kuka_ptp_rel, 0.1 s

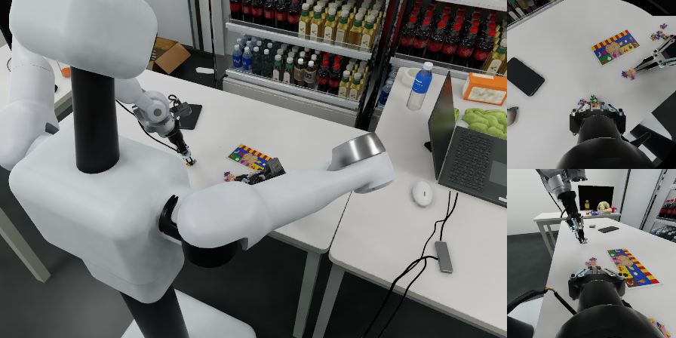R joints 26 54 -114 88 77 24 -13, 471 5 9, 21 84 -49, 97 -24 0, 10. L joints -54 -55 126 -107 -122 24 -13, 465 194 14, 21 -15 -97, -58 -82 0, 25. Camera -308 -466 978, 62 32 -71, 46 -89 0

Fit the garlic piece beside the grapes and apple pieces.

R: GRIP(9.7)
L: PTP_REL {A1 0.01, A2 -0.03, A3 -0.01, A4 0.05, A5 -0.01, A6 -0.02, A7 0.04}
L: GRIP(25.3)
